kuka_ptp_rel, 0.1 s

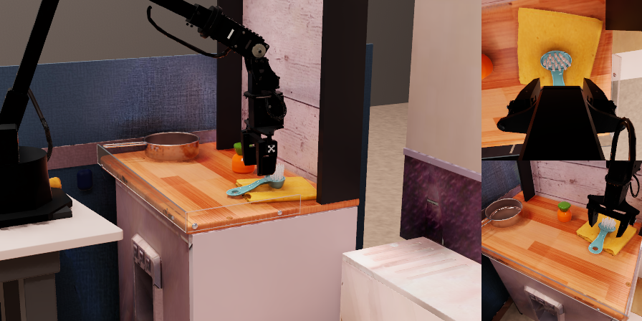R joints -12 22 9 4 59 -5, 351 -70 51, 2 0 -100, -15 -99 0, 56. Camera -195 -1062 362, 44 86 -26, 89 -46 1

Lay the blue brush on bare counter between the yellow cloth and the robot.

PTP_REL {A1 -0.23, A2 0.96, A3 0.23, A4 0.05, A5 -1.01, A6 -0.31}
